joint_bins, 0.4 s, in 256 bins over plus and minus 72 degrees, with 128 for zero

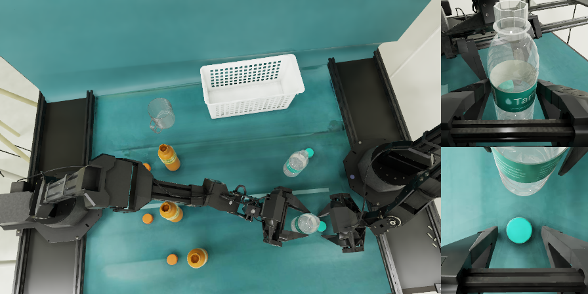R joints 58 -6 69 -77 28 129, -138 -267 15, -1 54 -84, 100 -2 -2, 45. L joints -6 46 -4 27 -33 -20, -130 -199 76, -36 -91 -20, -93 37 0, 47. Camera -164 21 844, 34 -2 -94, -11 -99 -2

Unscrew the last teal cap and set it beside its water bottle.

128 128 128 128 128 128 210 128 128 128 128 128 128 255
